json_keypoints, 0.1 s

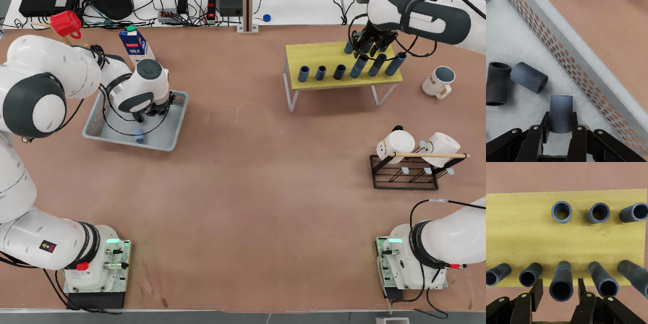R 596 -375 269, 2 0 -100, 7 -100 0, 49. L 531 362 25, 20 18 -96, 65 -76 0, 30. Camera -91 18 1046, 36 1 -93, 0 -100 -1
{"right": {"points": [592.9, -374.7, 388.9, 593.3, -340.3, 268.9, 598.3, -409.4, 269.1]}, "left": {"points": [507.1, 340.5, 141.1, 547.3, 342.9, 25.4, 514.8, 380.6, 25.6]}}

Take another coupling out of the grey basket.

{"right": {"points": [589.3, -373.4, 423.7, 588.8, -339.2, 303.6, 593.9, -407.9, 303.8]}, "left": {"points": [497.8, 332.6, 191.9, 527.7, 343.8, 75.7, 515.0, 359.3, 75.7]}}
